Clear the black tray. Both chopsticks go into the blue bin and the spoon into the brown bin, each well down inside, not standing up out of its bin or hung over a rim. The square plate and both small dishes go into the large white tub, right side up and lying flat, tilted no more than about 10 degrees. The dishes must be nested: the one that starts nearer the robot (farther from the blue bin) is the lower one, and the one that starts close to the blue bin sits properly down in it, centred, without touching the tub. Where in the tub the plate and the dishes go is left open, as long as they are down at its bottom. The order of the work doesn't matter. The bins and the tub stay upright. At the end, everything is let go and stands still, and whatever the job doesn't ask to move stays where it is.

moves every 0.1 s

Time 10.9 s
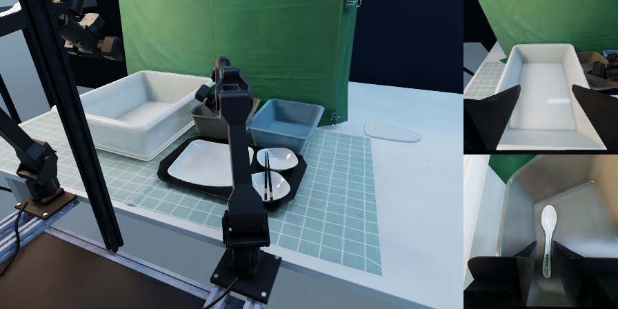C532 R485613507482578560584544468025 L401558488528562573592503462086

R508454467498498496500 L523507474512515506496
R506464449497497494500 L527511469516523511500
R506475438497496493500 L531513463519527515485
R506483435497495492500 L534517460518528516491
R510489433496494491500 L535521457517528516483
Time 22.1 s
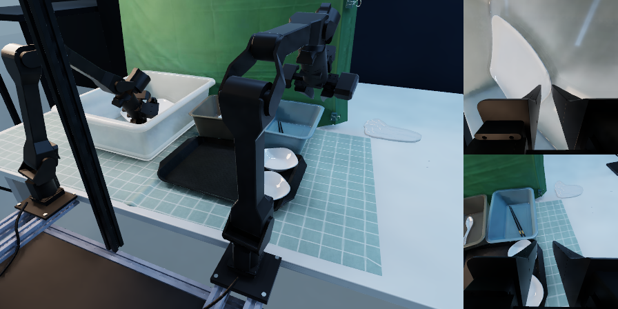C532 R558573434532578554585501447026 L414621501504581559493559420017

L499457490
L513445495502504499500
L525442496502509499500
L540446493503518498500
L548454490503525498500
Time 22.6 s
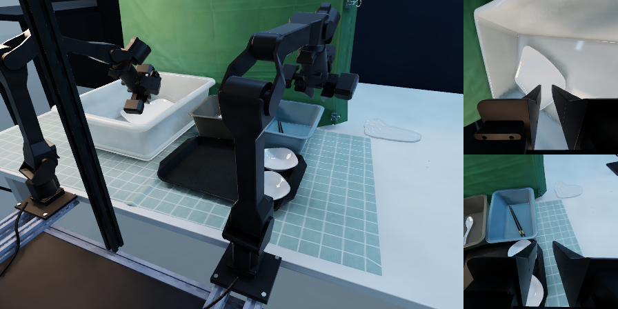C532 R558573434532578554585501447026 L425596499516578560481562424017

L555463486503528498500
L559469483503529499500
L561477478503529499500
L561484474503528499500
L561493470502526499505
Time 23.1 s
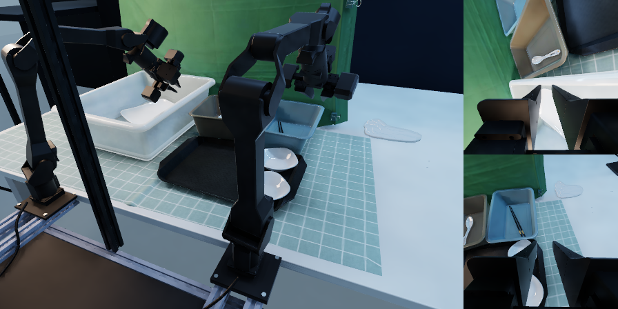C532 R558572434532578554585501447026 L455584489545575548450566444018

L561499468502526500505
L558508465501524500500
L556512464501522500500
L553518463501519500500
L551522462501519500500
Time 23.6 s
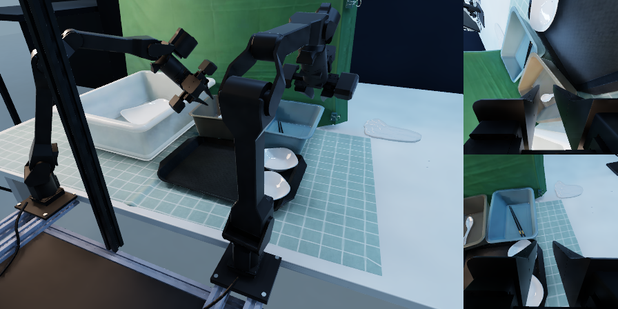C532 R558572434532578554585501447026 L483590472560575528433567468022

L548526461501517500500
L546529462501516501500
L544532462501515500500
L543534461500514500500
L538534463500511500500
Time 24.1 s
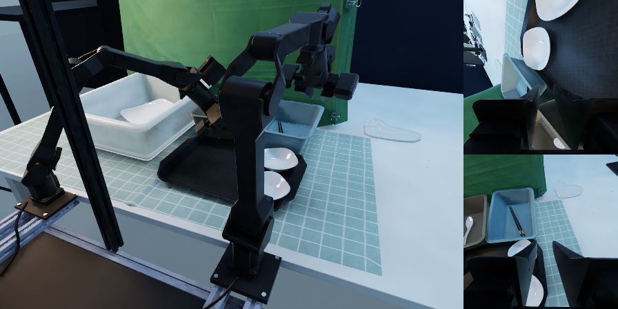C532 R558572434532578554585501447026 L504605454565575513426566486022

L533533467500509501500
L526528475500505500500
L522524481
L512512491
L504504497
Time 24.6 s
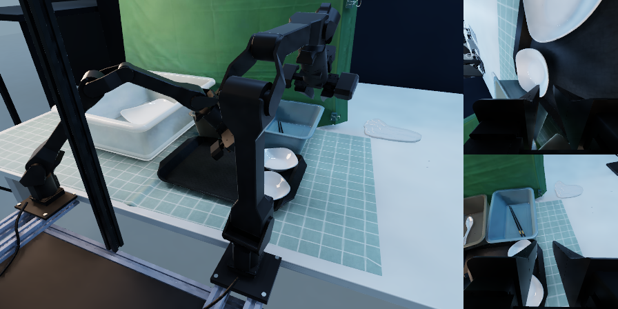C532 R558572434532578554585501447026 L515619443565575507425566492022

hold
hold
hold
hold
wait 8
L504508498500499501500
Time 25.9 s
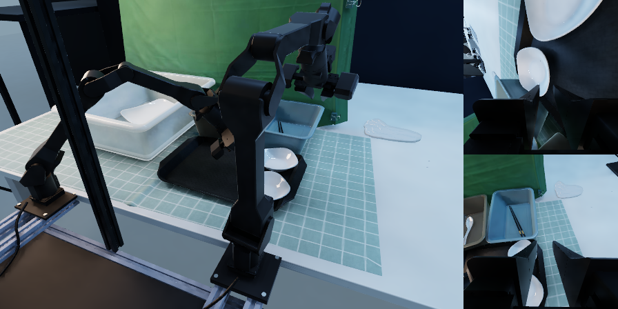C532 R558572434532578554585501447026 L516619443566575508425566492022

L509516498501498501500
L511520498
L511519499
L511513501
L509511501
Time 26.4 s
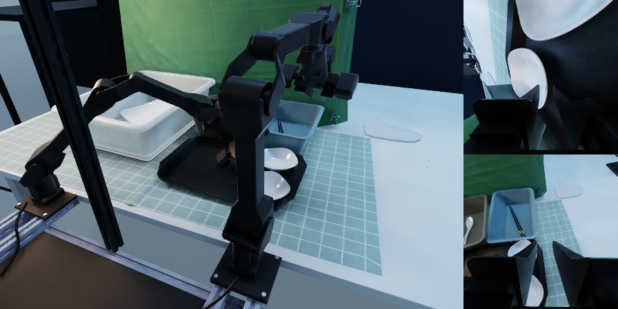C532 R558572434532578554585501447026 L520627442565576509425565491022

L505505500
L501502500
L500501500500500501478
L500501500500500501478
L500501500499500500492
